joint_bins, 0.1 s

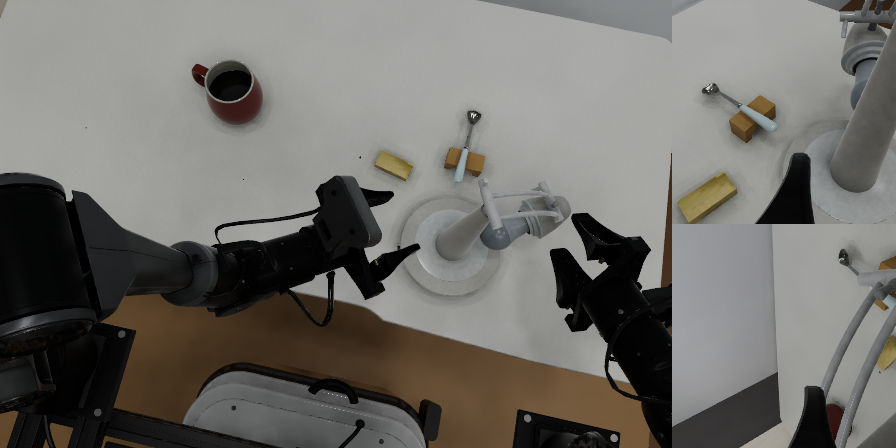R joints -28 84 -2 -59 -55 116, 254 -263 226, 80 36 -48, -53 2 -85, 54. L joints -57 114 -32 -3 -52 -2, 237 -55 203, 51 -75 -43, -81 -58 5, 67. Camera 69 -13 852, 23 5 -97, 20 -98 0

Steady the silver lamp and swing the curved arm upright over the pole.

124 137 128 125 122 126 138 127 135 121 129 126 130 171
